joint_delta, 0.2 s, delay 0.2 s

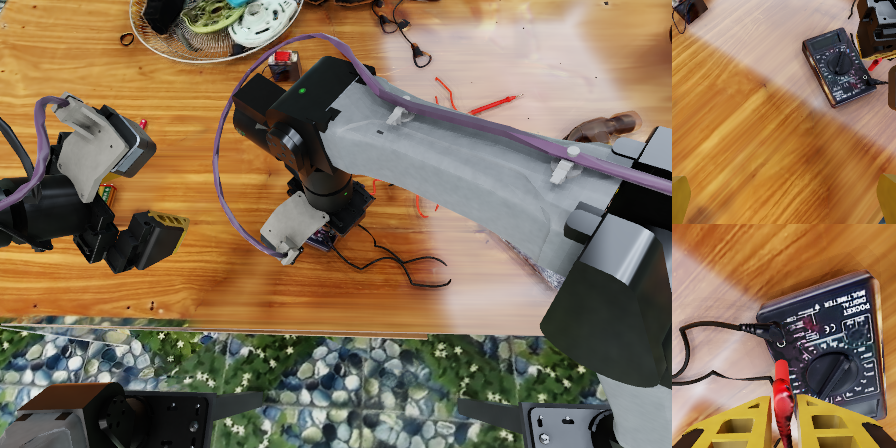R joints 53 131 115 -73 2 -85, 275 46 75, 4 -1 -100, 67 74 2, 8. L joints 3 58 51 -50 30 41, 251 241 195, 50 -47 -73, -72 -69 -5, 93. Camera 62 14 572, 38 5 -93, 3 -100 -4

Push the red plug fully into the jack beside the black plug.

R498505491511496513492
